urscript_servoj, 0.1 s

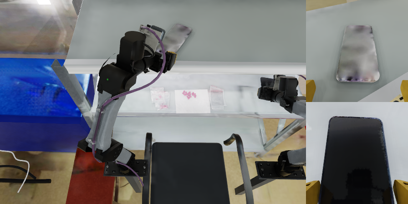R joints 3 81 41 -7 6 7, 369 -362 15, 69 -8 -72, -12 -99 0, 78. L joints -29 81 127 -69 1 0, 282 202 425, 80 -46 -38, -50 -87 1, 92. Camera -257 191 993, 50 4 -86, 2 -100 -3
servoj([0.0453, 1.4123, 0.7209, -0.1199, 0.1111, 0.1204]) # right
rq_move(42) # right
servoj([-0.5024, 1.4088, 2.2132, -1.2035, 0.0178, 0.0022]) # left
rq_move(2) # left

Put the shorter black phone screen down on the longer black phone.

servoj([0.0494, 1.3952, 0.7372, -0.1527, 0.1199, 0.1293]) # right
rq_move(153) # right
rq_move(0) # left
